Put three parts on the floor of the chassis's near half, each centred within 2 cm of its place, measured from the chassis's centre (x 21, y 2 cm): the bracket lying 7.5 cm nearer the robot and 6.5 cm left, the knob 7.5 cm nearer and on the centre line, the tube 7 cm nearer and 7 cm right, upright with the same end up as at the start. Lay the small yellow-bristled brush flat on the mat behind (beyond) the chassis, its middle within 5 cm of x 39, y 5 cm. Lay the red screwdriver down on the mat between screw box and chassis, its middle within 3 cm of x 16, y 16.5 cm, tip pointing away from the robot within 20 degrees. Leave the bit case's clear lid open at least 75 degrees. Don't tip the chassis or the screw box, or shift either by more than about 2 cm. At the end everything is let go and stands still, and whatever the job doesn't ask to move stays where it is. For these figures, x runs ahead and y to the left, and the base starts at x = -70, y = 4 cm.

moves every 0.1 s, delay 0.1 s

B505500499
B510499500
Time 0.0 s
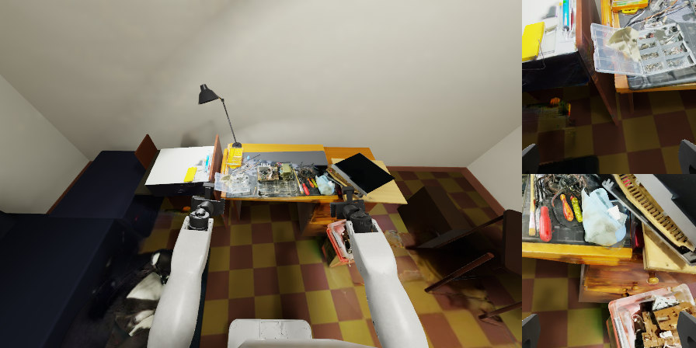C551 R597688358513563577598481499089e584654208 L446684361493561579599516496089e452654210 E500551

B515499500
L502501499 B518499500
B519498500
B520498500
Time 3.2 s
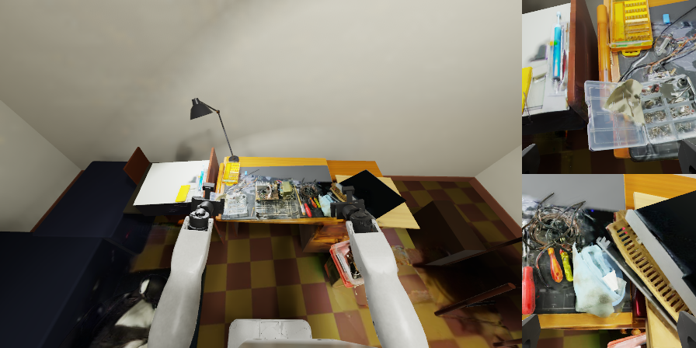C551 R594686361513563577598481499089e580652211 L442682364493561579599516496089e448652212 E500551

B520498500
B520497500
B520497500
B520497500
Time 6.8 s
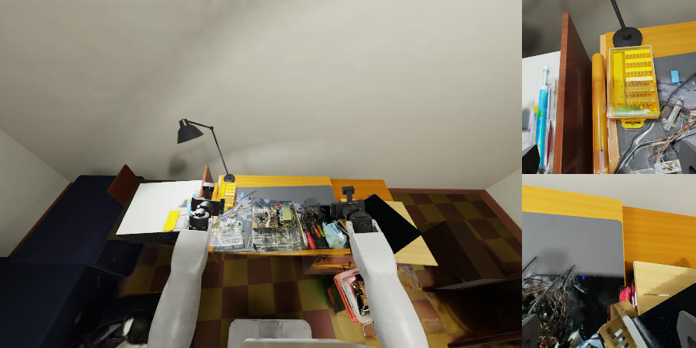C551 R595687358513563577598481499089e583653208 L444683360493561579599516497089e450653209 E500551

B520498500
B520498500
B520497499
B520497500
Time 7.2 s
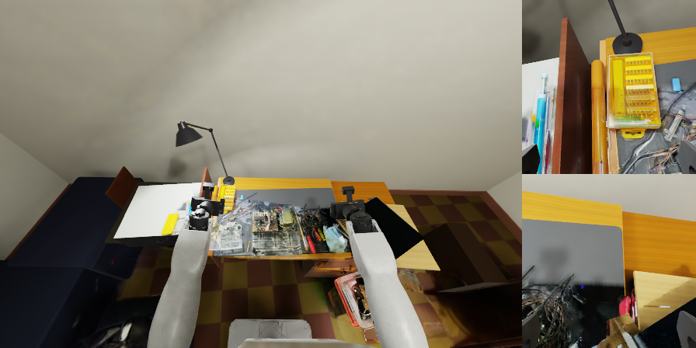C550 R593686362513563577598481499089e580652212 L442682364493561579599516497089e448652213 E500551

B519497500
B519498500
B519498500
B520498500
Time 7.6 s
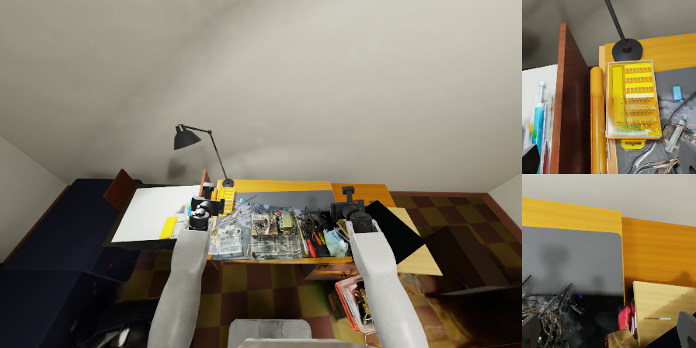C551 R595686358513563577598481499089e582652208 L444683361493561579599516496089e449653209 E500551

B520498500
B520498500
B520498500
B520498500
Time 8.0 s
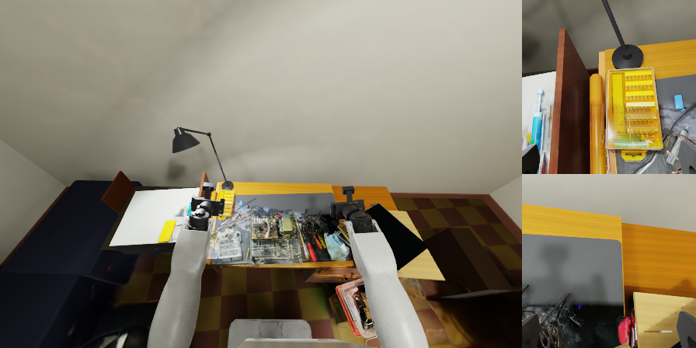C551 R595686359513563576598481499089e582652209 L444682362493561579599516496089e450652210 E500551

B520498500
B520497500
B519497500
B519497500
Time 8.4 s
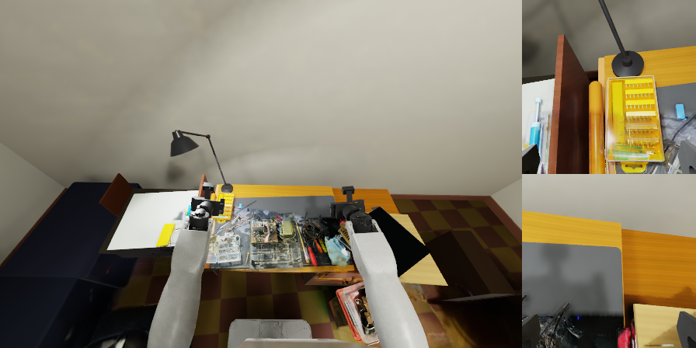C550 R593685363513563576598481499089e579651213 L442681366493561579599516496089e447651214 E500551

B519498500
B515498500
B510499500
B505499500
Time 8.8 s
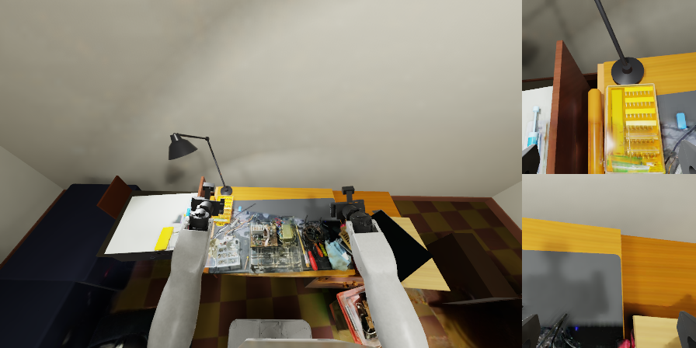C551 R594687358514563576598481498089e580653208 L443683362494561579599516496089e448653210 E500551

hold
hold
hold
L505510502496499499488
L511519504493499499488
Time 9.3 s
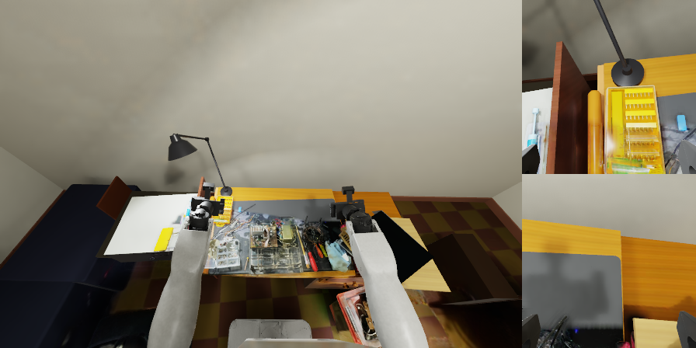C551 R594687358514563576598481498089e580653208 L443683361493561579599516496086e448653210 E500551

L518527508490499498470
L524529510490499498477
L521527510490498498488
L521527509490498498476
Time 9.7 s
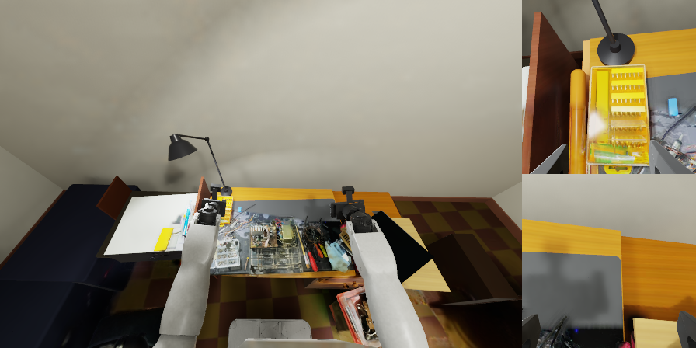C551 R594687358514563576598481498089e580653208 L449694363493572569599513496051e453653217 E500551

L521529509489498498476
L521530510489498498486
L522530510489498498481
L520529510489498497481
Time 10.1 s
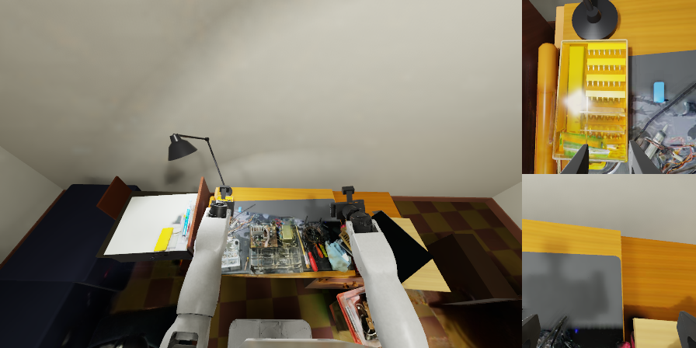C551 R594687358514563576598481498089e580653208 L456707365493582557599511497021e460652226 E500551

L518527509490499497491
L511514507494499499506
L506512505498499500496
L504514503e495498507
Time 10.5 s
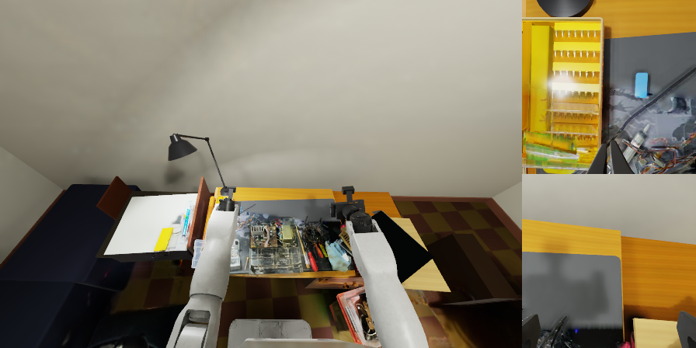C551 R594687358514563576598481498089e580653208 L462716368494588548600508498001e465650235 E500551

L503519501498500499500e492499507
L503515500
L496506503
L496505503
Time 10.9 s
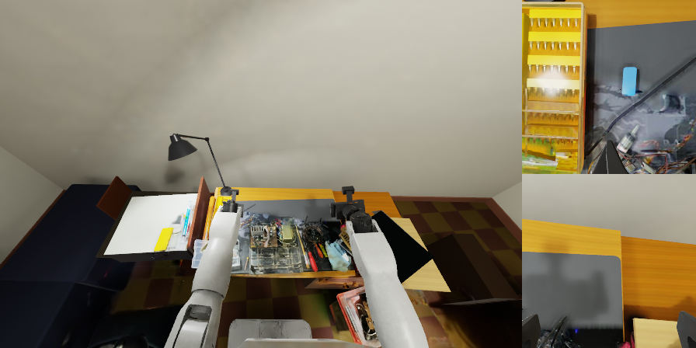C551 R594687358514563576598481498089e580653208 L465722367495589545600507497000e464650237 E500551

L498506503
L499508502
L499507501
L499507501e492499503
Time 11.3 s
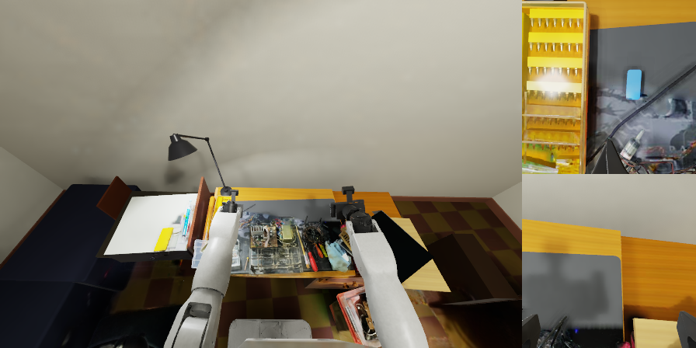C551 R594687358514563576598481498089e580653208 L464725368495589546600507498000e464650238 E500551

L499505501e491500503
L497502502
L496500502
L499499502
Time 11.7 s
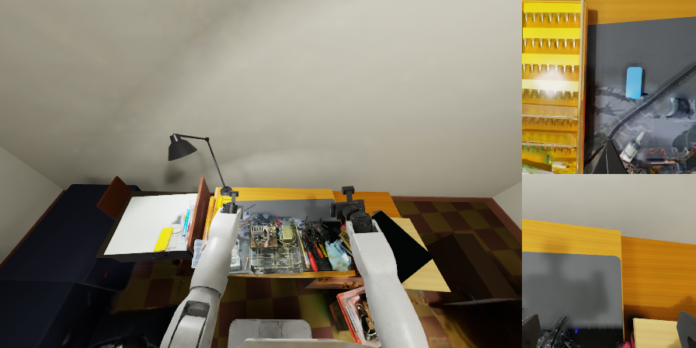C551 R594687358514563576598481498089e580653208 L464727368495589546600507498000e462650238 E500551

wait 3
L496510501
L493521502
L492526500
L494523499
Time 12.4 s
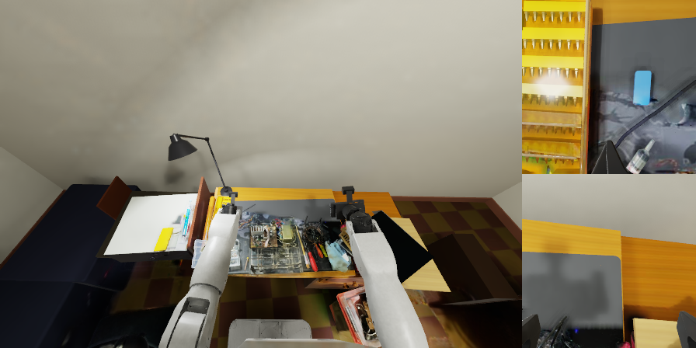C551 R594687358514563576598481498089e580653208 L462731368494588546600507498000e462649240 E500551

L497517501
L500511501
L498508501
L496506501
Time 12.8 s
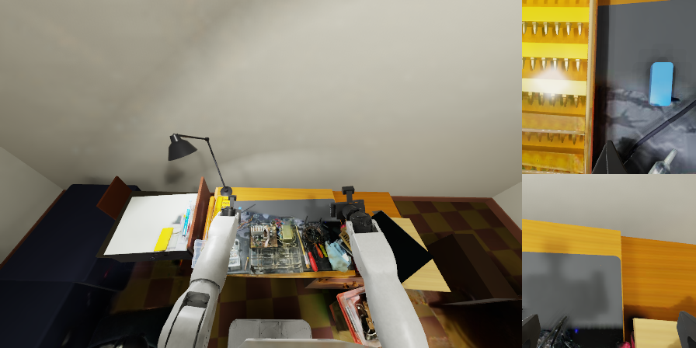C551 R594687358514563576598481498089e580653208 L460738368494589546600507498000e461648243 E500551

L494506500
L495503500
L495502500
L493501500e490500501
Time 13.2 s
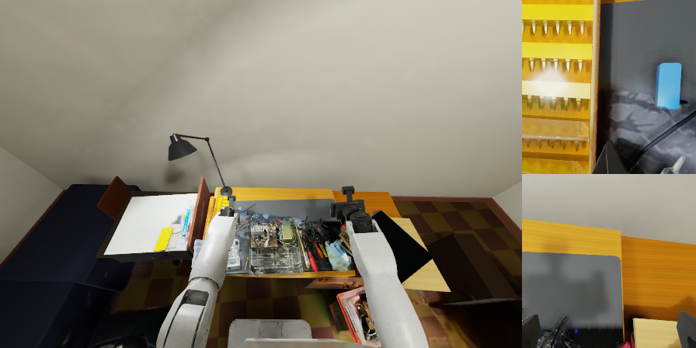C551 R594687358514563576598481498089e580653208 L460739369495589546600506498000e460648244 E500551

L490501500e489500500
L488500500
L490500500
L490500500
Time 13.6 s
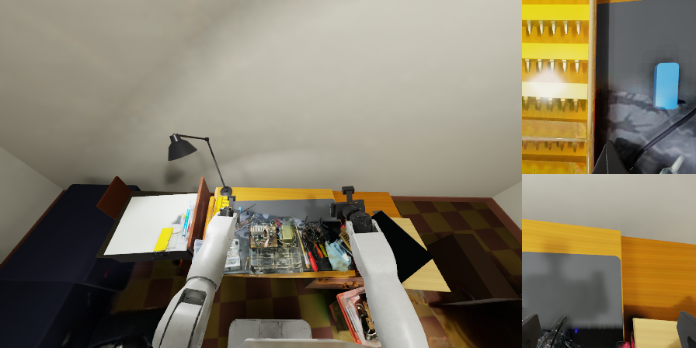C551 R594687358514563576598481498089e580653208 L460739369497589546600505497000e458648244 E500551

L491500499
L491500499
L492500500
L493500500
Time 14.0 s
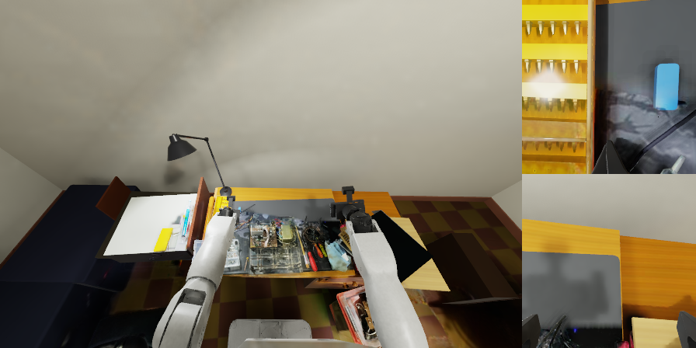C551 R594687358514563576598481498089e580653208 L459739369497589546600505497000e458648244 E500551

L494500500
L495500500
L494495500
L493489500
L492484500
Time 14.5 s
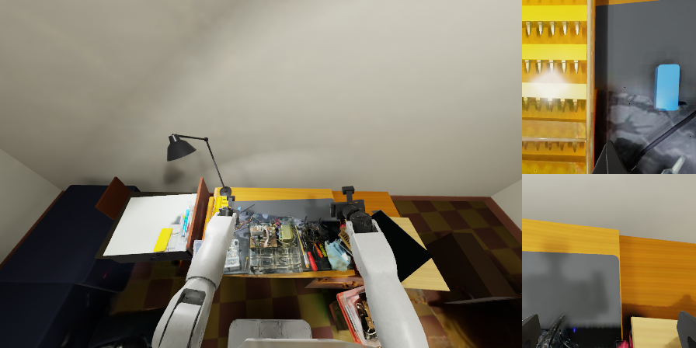C551 R594687358514563576598481498089e580653208 L459738369496589546600505497000e457648244 E500551

L492484500
L494487497
L496489496
L491483496
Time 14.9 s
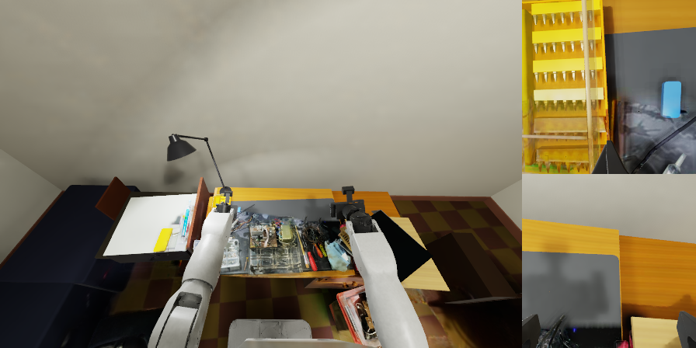C551 R594687358514563576598481498089e580653208 L456731371495588547600507498000e455648242 E500551

L486477496
L478477496
L472478497
L466484498
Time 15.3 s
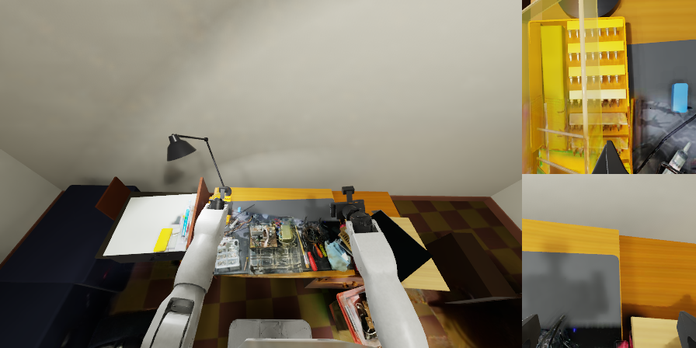C551 R594687358514563576598481498089e580653208 L450721371496588547600506497000e451649240 E500551

L462489497
L465498496
L477501498e474495500
L489503499e481496500
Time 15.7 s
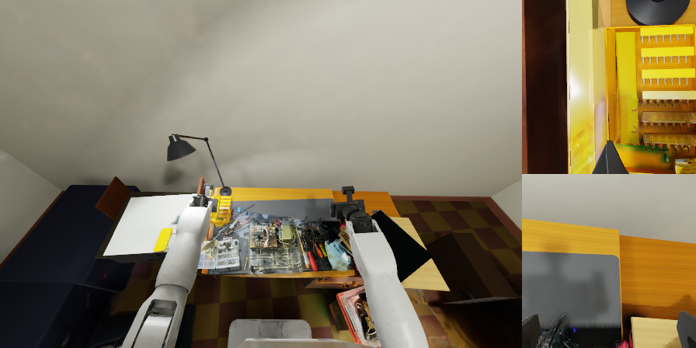C551 R594687358514563576598481498089e580653208 L431716371492588547600510499000e441648239 E500551

L509494499
L522483500
L530477500501502497500
L530478500501502496500
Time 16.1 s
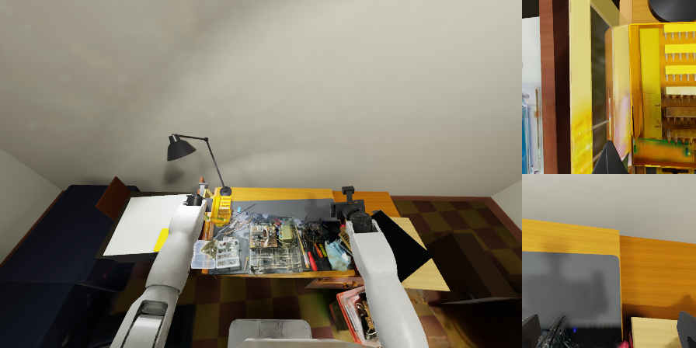C551 R594687358514563576598481498089e580653208 L428712371490588546599511500000e435647239 E500551

L522491497499502497500e473493498
L507497497e481495500
L499498500
L510499502500501497500
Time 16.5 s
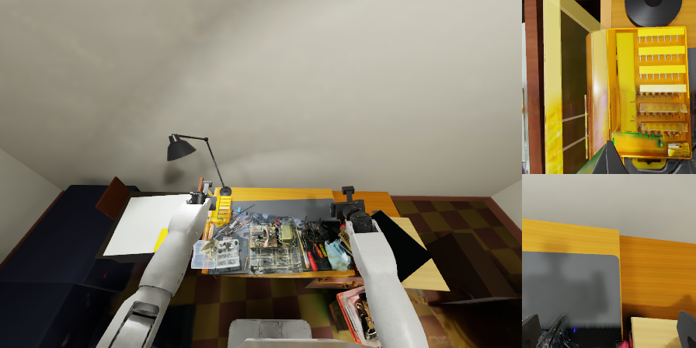C551 R594687358514563576598481498089e580653208 L432709370491588546599511499000e429645238 E500551

L515501500500502496500
L518502499500502496500
L513503499500501497500
L506501499
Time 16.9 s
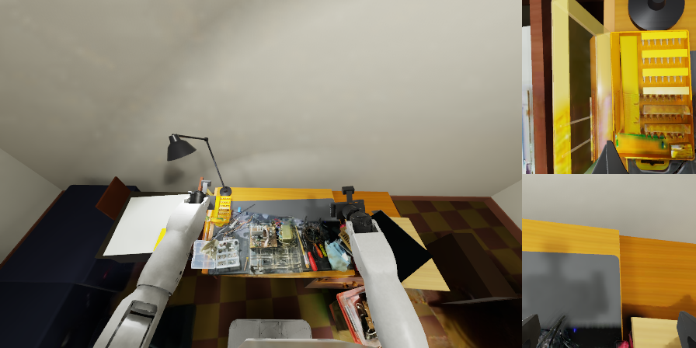C551 R594687358514563576598481498089e580653208 L433708370492588546600509499000e428645238 E500551

L502500499
hold
hold
hold
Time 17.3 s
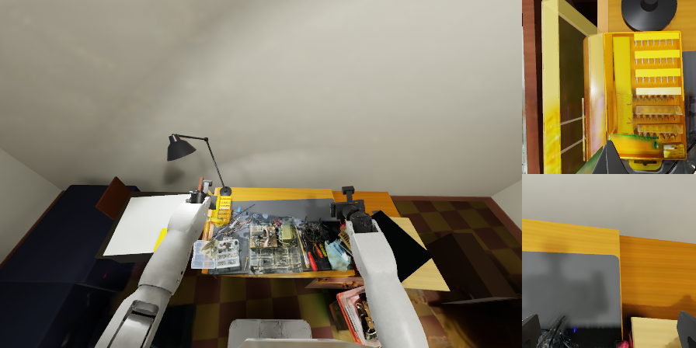C551 R594687358514563576598481498089e580653208 L434708370493588546600508499000e429645238 E500551

hold
L508499491
L516499482
L520504471497500500514
L520511464495500499509e477497481
L512509466495499500508
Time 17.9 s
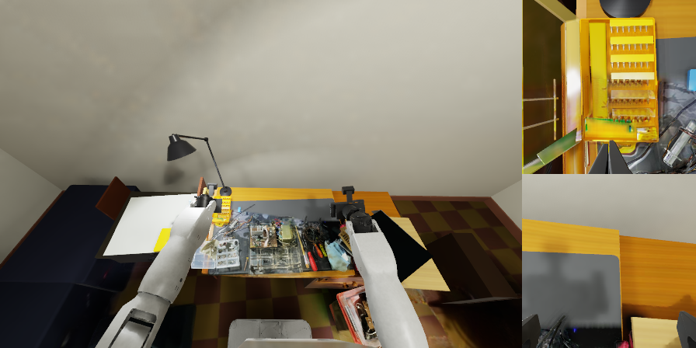C551 R594687358514563576598481498089e580653208 L444708363496589545600505498005e427646233 E500551

L503507470495498501510
L512510468494498499510e486497485
L516512465494499498507
L506508477496499500500
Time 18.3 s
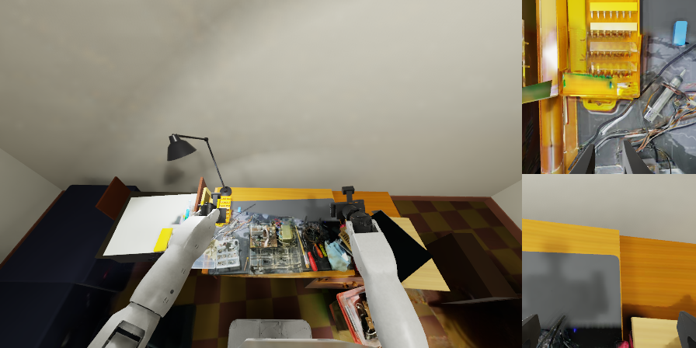C551 R594687358514563576598481498089e580653208 L448711351497592538600503501018e421645228 E500551

L507510476496499500512e490497490
L511511472495499499512e490497489
L513510468494499499507
L503507479496499500500
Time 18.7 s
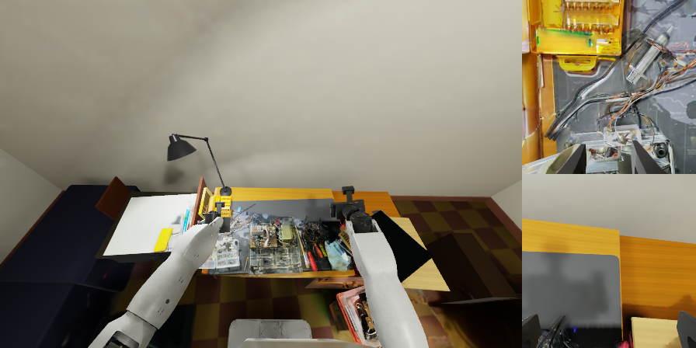C551 R594687358514563576598481498089e580653208 L453715341497595532600502502029e418644223 E500551

L510510476496499498511e491497492
L515511471495499498511e489496492
L515510469494499499507
L502506482497498501500
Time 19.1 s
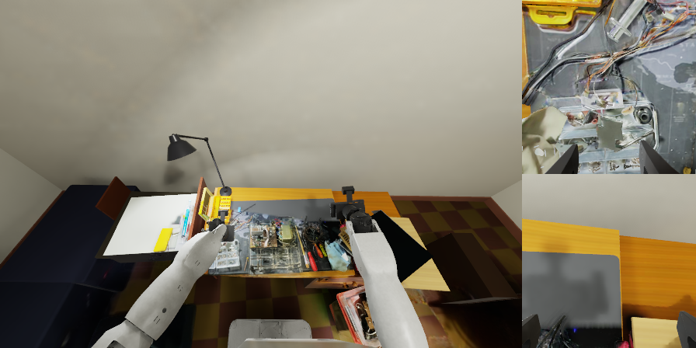C551 R594687358514563576598481498089e580653208 L458719330500597526600499503039e417644219 E500551

L503511488498499500505e489495502
L504515490498500499505e483492508
L501516492
L489510500
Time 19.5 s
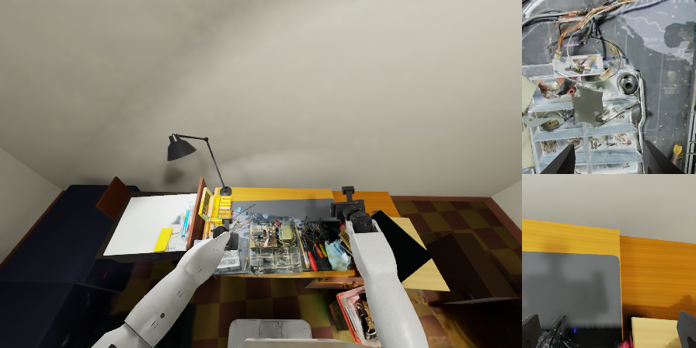C551 R594687358514563576598481498089e580653208 L463724323502598521600497504044e414643218 E500551

L494506501
L499506500e488493512
L498508500e485491515
L495507502
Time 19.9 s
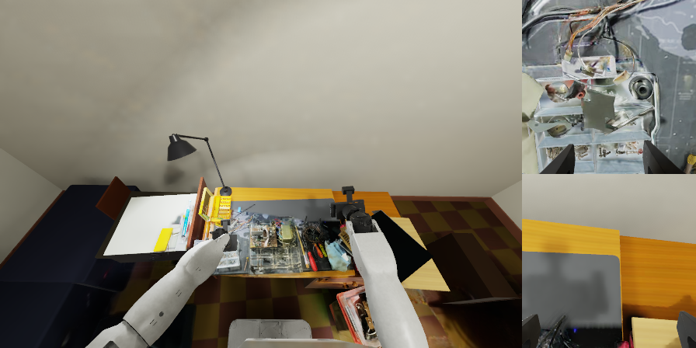C551 R594687358514563576598481498089e580653208 L463727322501598522600498504044e412642219 E500551

L487505509500498503500
L494506505
L497507502e491494512
L500504501e490493510
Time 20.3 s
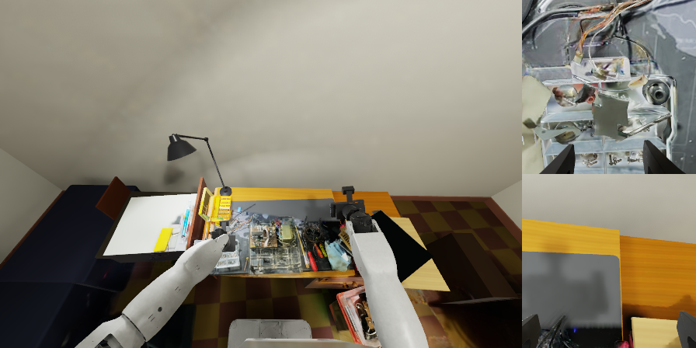C551 R594687358514563576598481498089e580653208 L459730323499598521600500506044e410641222 E500551

L497499504
L490496508
L493498504
L496500502
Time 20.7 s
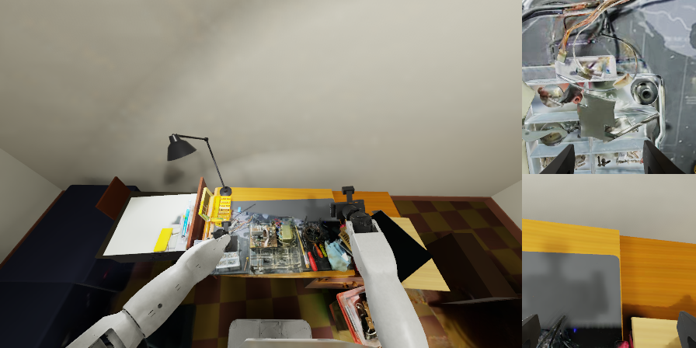C551 R594687358514563576598481498089e580653208 L461730323500598521600499505044e409640225 E500551

L497500501
L498500501
hold
hold
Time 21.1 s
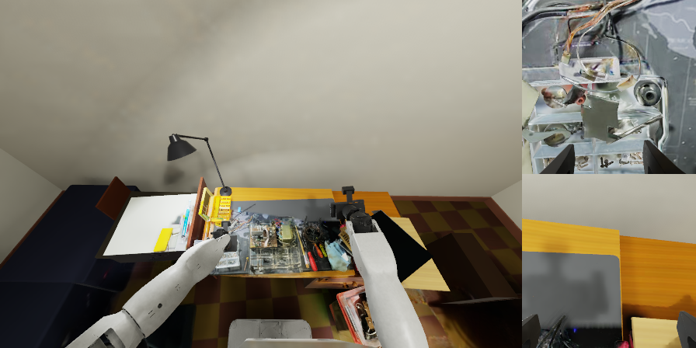C551 R594687358514563576598481498089e580653208 L461730323500598521600499505044e408640225 E500551

L497505501
L496509501
L495510501
L498508500e494495508
L500507500e493495509
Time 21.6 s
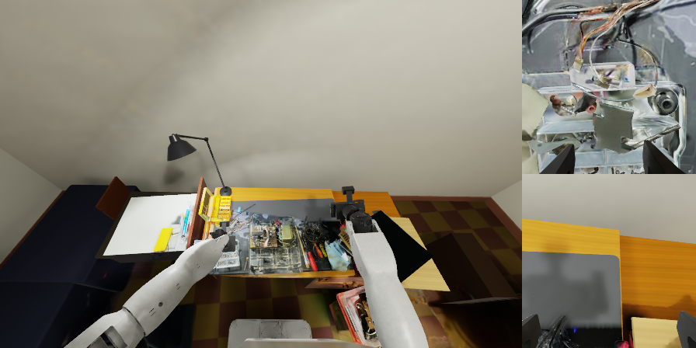C551 R594687358514563576598481498089e580653208 L458733324499598521600500506044e408639226 E500551

L500505502
L496505505
L500507502
L501505500500500499475
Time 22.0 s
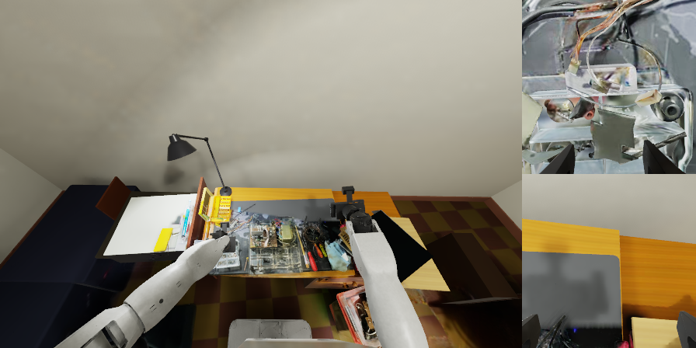C551 R594687358514563576598481498089e580653208 L458736324499598521600500506044e407638228 E500551

L502502499500501499475e497498503
L500502498500500500486e496497502
L501502498
L501501498
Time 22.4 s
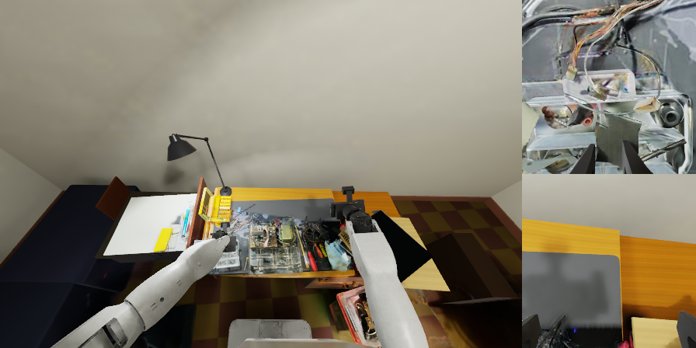C551 R594687358514563576598481498089e580653208 L459736325499598522600500505018e407638229 E500551

L500502497
L500501498
hold
hold
hold
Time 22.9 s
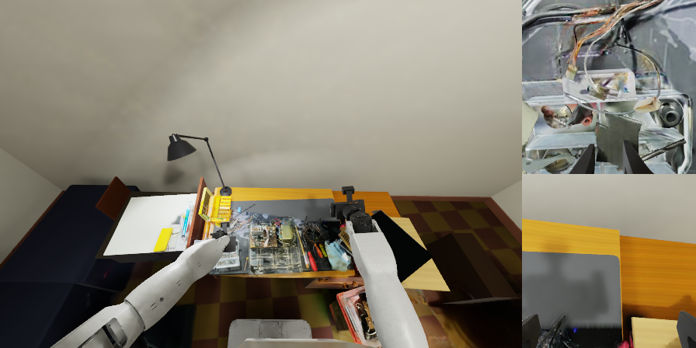C551 R594687358514563576598481498089e580653208 L459736325499598522600499506018e407638229 E500551

L500498499
L499495499
L499490502500501500508
L499486505500501500508
L501484509501500500523
L501482514501499500519e493493512
